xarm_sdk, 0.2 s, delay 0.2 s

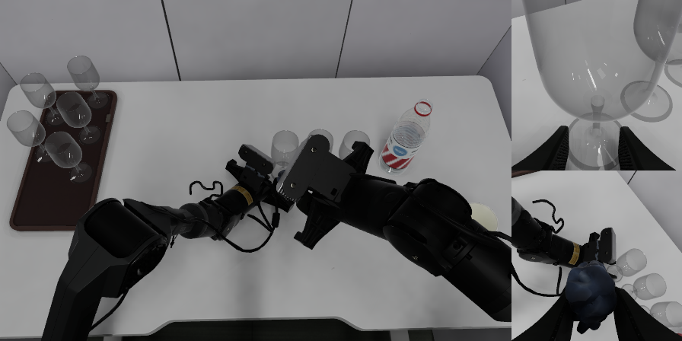R 262 -61 328, 54 42 -73, 79 -56 26, 27. L 439 -41 28, 69 -55 -47, -62 -78 0, 35. Camera -4 1 866, 47 0 -88, 0 -100 0
right.set_servo_cartesian([261.7, -61.4, 327.7, 160.1, -39.5, 67.7])
right.set_gripper_position(230)
left.set_servo_cartesian([439.3, -41.3, 28.3, -179.8, -62.1, -38.8])
left.set_gripper_position(297)

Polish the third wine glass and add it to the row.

right.set_servo_cartesian([261.7, -61.4, 327.9, 160.2, -39.5, 67.7])
right.set_gripper_position(0)
left.set_servo_cartesian([398.1, 28.9, 48.5, -179.7, -62.5, -35.3])
left.set_gripper_position(301)
